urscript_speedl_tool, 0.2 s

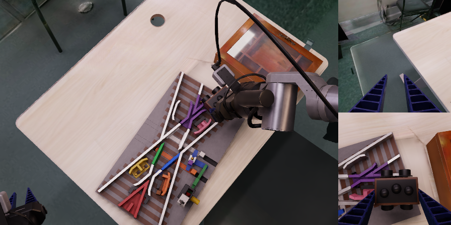R 149 952 373, -34 86 39, 76 0 65, 80. L -366 910 111, -27 58 77, 94 0 33, 33. Camera 1024, 0 94 34, 100 0 0

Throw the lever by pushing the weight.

speedl(in_tool([0.000, -0.002, -0.001, 0.02, 0.00, 0.01]), a=5) # right
rq_move(158) # right
speedl(in_tool([0.000, 0.000, 0.000, 0.00, 0.00, 0.00]), a=5) # left
rq_move(170) # left
